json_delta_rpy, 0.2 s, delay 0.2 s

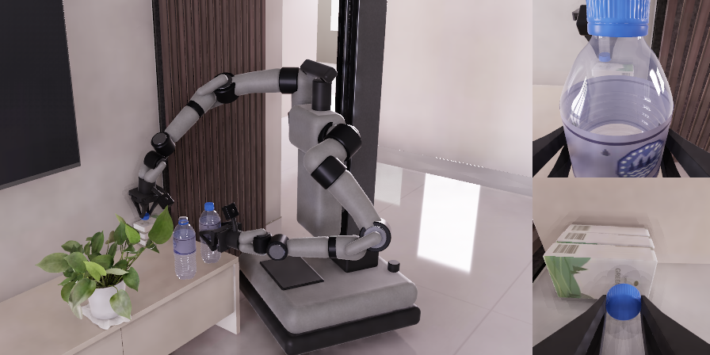R 554 -233 109, 9 -17 -98, 87 49 -1, 28. L 392 -34 103, 50 -87 -2, -87 -50 0, 65. Base. Camera 886 1635 913, -36 -87 -34, -93 38 0

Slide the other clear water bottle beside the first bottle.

{"right": {"position": {"x": -0.2, "y": -2.0, "z": -6.4}, "rotation": {"roll": -0.2, "pitch": 0.1, "yaw": -0.1}, "grip": 0.20}, "left": {"position": {"x": -0.4, "y": 1.7, "z": 0.2}, "grip": 0.59}}
